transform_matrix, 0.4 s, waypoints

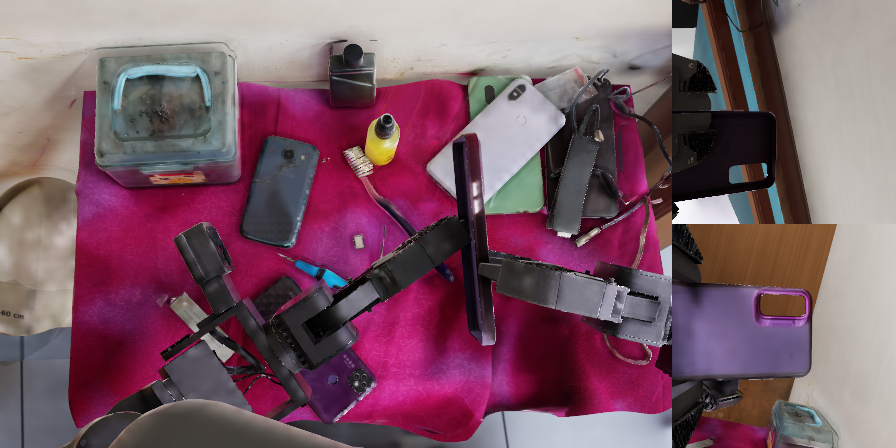R 290 -83 263, 17 99 4, 26 0 -96, 81. L 320 -78 229, 60 -79 14, -24 -1 97, 2. Camera 157 7 912, 23 2 -97, 7 -100 0
right matrix: 0.950 0.264 0.166 0.290 -0.171 -0.001 0.985 -0.083 0.260 -0.964 0.044 0.263; gripper: 0.081
left matrix: 0.764 -0.241 0.599 0.320 0.615 -0.011 -0.789 -0.078 0.197 0.970 0.140 0.229; gripper: 0.002

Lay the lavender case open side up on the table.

right matrix: 0.958 0.234 0.168 0.290 -0.214 0.188 0.959 -0.081 0.192 -0.954 0.230 0.266; gripper: 0.057
left matrix: 0.771 -0.214 0.600 0.318 0.568 -0.195 -0.799 -0.071 0.288 0.957 -0.029 0.234; gripper: 0.000
